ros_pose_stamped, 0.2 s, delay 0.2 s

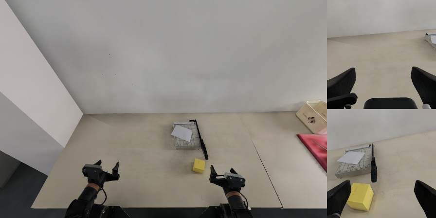R 176 -306 125, 94 -3 -34, -10 -98 -17, 99. L 193 277 178, 91 -9 -41, -11 -99 -3, 88. Camera -87 -21 863, 69 2 -72, 0 -100 -3
right_pose: {position: {x: 0.1761, y: -0.3058, z: 0.1250}, orientation: {x: -0.814, y: 0.090, z: -0.572, w: 0.042}}
right_gripper: {position: 0.0994}
left_pose: {position: {x: 0.1927, y: 0.2774, z: 0.1776}, orientation: {x: 0.839, y: -0.054, z: 0.542, w: 0.020}}
left_gripper: {position: 0.0884}

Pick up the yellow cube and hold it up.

left_pose: {position: {x: 0.2442, y: 0.1923, z: 0.2228}, orientation: {x: 0.860, y: -0.257, z: 0.437, w: 0.065}}
left_gripper: {position: 0.0874}
